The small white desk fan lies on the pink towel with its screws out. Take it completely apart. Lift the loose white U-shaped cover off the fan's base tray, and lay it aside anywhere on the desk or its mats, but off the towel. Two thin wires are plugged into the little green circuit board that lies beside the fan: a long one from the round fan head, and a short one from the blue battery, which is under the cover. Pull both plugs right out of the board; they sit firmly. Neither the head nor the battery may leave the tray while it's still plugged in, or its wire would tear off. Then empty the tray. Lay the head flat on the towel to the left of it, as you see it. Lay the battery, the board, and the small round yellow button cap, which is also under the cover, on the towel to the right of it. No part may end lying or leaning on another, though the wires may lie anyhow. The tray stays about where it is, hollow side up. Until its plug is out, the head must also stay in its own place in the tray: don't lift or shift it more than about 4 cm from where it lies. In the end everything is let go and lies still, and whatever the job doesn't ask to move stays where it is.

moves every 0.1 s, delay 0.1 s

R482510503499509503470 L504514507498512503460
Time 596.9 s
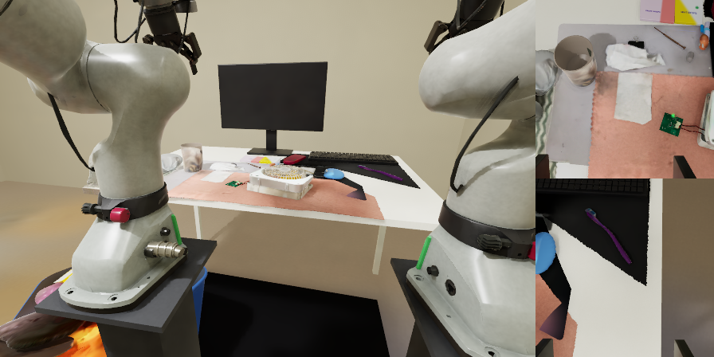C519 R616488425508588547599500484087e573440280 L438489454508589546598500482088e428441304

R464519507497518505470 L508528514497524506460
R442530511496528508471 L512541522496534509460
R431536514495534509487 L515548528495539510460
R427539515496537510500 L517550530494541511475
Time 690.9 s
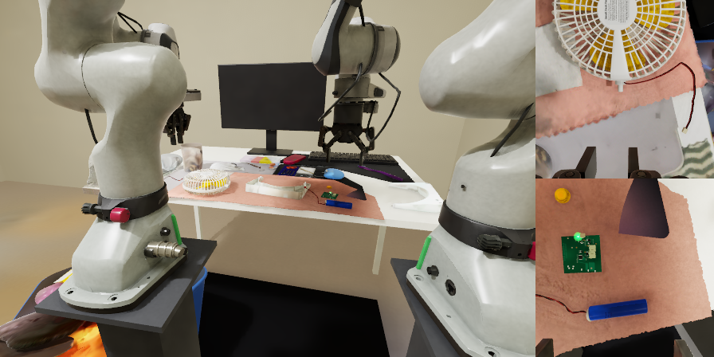C519 R556548425502600498589497454087e572414330 L421543474500600500451500413027e430412373

R497481495501499503500
R496493495500499504500
R495498495499499504500
R495499494499499504500
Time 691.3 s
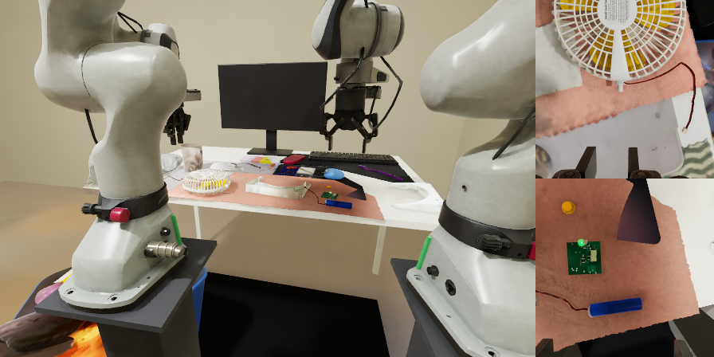C519 R557541425504600501589497454087e571416321 L421543474500600500451500413027e430412373

R495499494499499504500
R496498495499499503500
R499498497
R501498498
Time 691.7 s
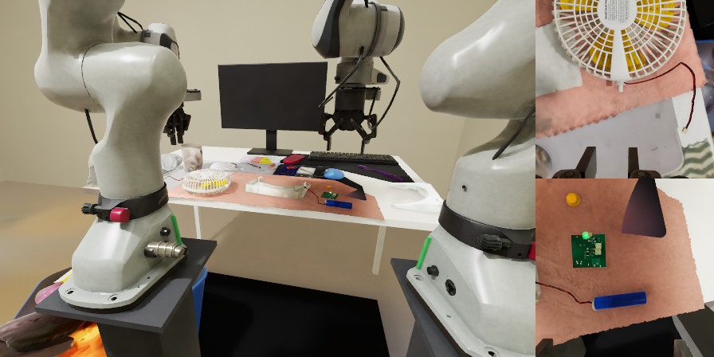C519 R555542424500600499589499455087e571416321 L421543474500600500451500413027e430412373

R502498499
R502498499
R502499500
hold
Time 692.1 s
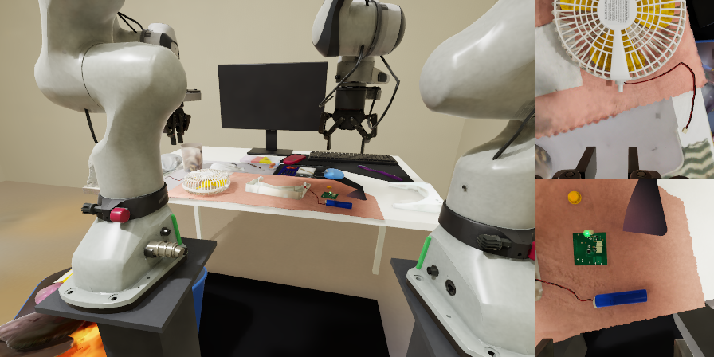C519 R555541424500600499589500455087e571416320 L421543474500600500451500413027e430412373

hold
hold
hold
hold
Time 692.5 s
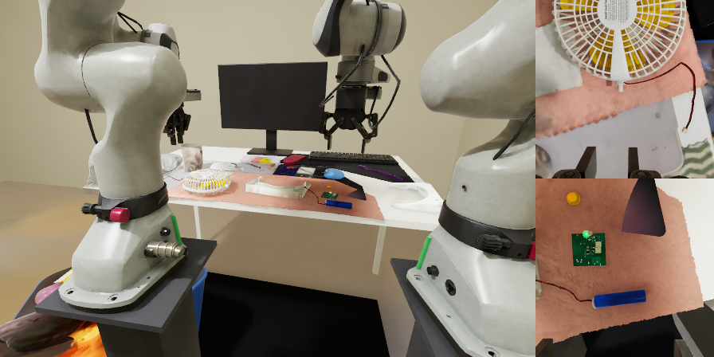C519 R555541424500600500589500455087e571416319 L421543474500600500451500413027e430412373

hold
hold
hold
hold
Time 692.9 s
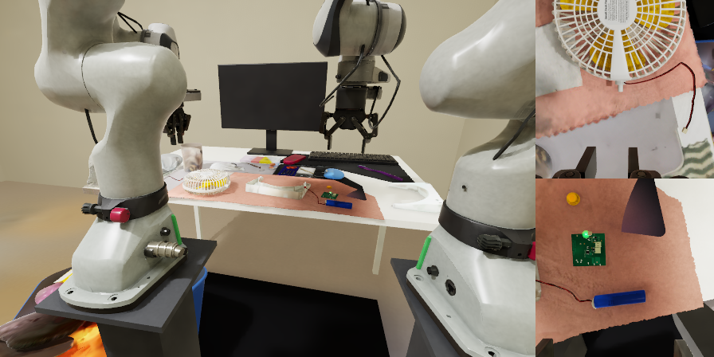C519 R556541424500600500589500455087e571416319 L421543474500600500451500413027e430412373

hold
hold
hold
hold
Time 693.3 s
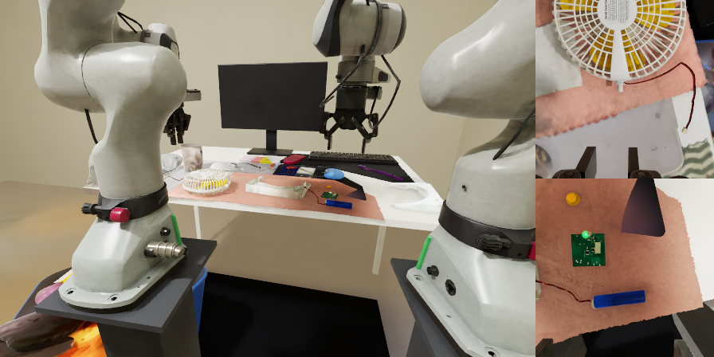C519 R556541424500600500589500455087e571416319 L421543474500600500451500413027e430412373

hold
hold
hold
hold
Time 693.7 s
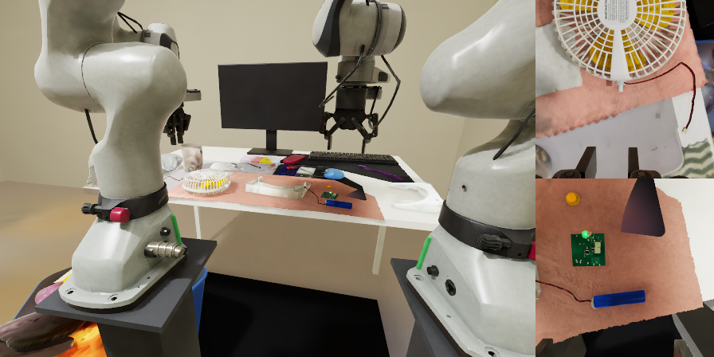C519 R556541424500600500589500455087e571416319 L421543474500600500451500413027e430412373

done
